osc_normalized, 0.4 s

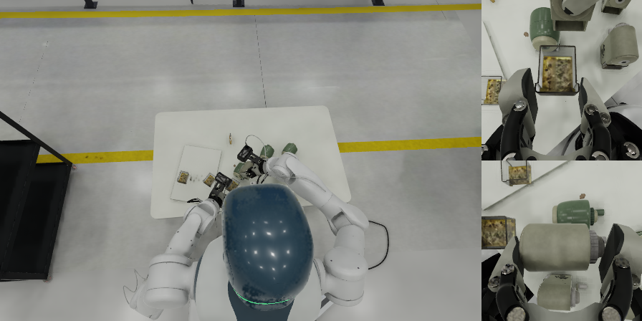R 467 -4 159, 31 56 -77, 81 -58 -10, 86. L 374 80 141, 68 -47 -57, -57 -82 0, 48. Camera -5 60 1298, 41 -3 -91, -3 -100 2

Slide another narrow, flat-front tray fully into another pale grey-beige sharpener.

[0.026, 0.067, -0.002, 0.013, 0.008, 0.014, 0.29, 0.046, -0.054, -0.005, 0.000, 0.000, 0.000, 0.54]
